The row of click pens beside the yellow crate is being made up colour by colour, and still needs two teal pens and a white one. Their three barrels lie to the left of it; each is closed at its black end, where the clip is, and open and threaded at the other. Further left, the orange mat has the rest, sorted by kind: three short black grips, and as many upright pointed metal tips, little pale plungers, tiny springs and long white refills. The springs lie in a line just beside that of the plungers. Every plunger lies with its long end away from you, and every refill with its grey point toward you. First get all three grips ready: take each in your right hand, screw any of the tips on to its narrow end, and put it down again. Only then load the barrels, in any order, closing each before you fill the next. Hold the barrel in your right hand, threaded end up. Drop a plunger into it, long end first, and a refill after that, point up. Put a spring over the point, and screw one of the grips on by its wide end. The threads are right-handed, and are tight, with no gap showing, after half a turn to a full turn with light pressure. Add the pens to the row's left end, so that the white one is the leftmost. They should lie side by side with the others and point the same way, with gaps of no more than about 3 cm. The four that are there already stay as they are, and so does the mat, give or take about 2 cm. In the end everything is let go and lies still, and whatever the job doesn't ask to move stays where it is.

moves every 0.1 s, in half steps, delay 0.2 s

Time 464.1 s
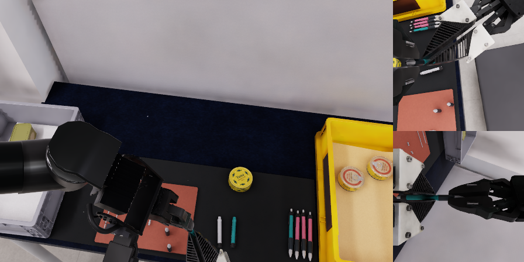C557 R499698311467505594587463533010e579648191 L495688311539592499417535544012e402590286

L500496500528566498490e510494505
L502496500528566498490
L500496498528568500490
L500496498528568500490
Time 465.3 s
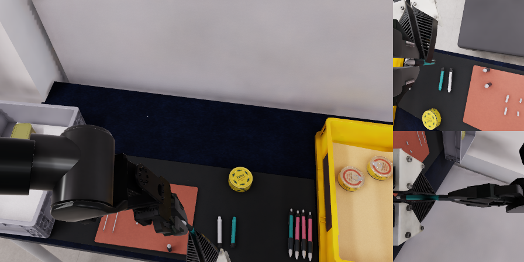C557 R499698311467505594587463532010e579648191 L495688311539592499496503600012e406584288

hold
L500498500500500500515
L500498500500500500515
L500496500500500500513
R508506503 L498496500500500500506
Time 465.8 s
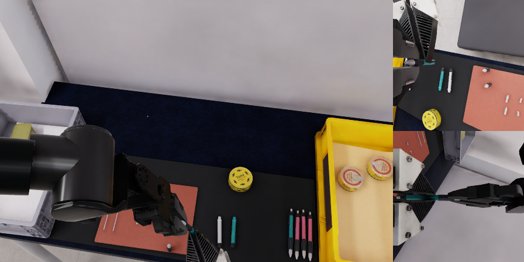C557 R498697311466504594587464533010e579648191 L495688311539592498497503600020e406584288

R516522503 L498496500496488500500
R522538502 L498494498490476501500
R541552509499490484491 L491498507486452495500
R553554514497476468491 L483506511485432491500
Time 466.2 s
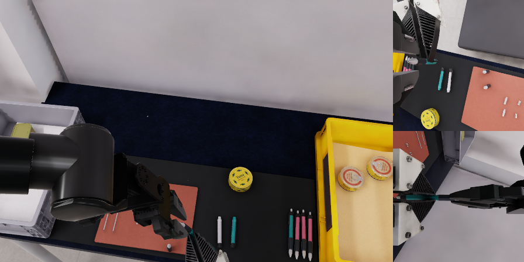C557 R500702310465505593586463535010e582647193 L495687311540592500483508598025e403586287

R580548524498462450491 L471520514487418487500
R593540529497454440491 L473526514491410483500
R606526540498446430491 L465540511492404475500
R610518543498438424491 L465548509493400466500
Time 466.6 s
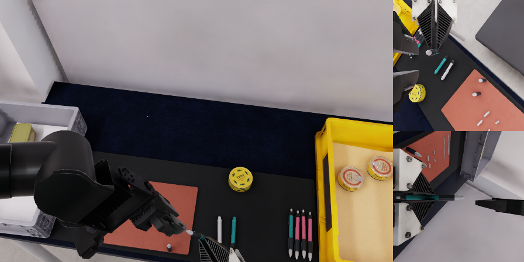C557 R510713312443525579556441558010e594639201 L490690317545587521431519570025e392596279

R617512551499438420491 L460554505491400459500e433598413
R617508557502438422491 L464554501490402453500e457598419
R609514557502436424491 L464556505486404447500
R607518561502438424491 L466556503481406443500
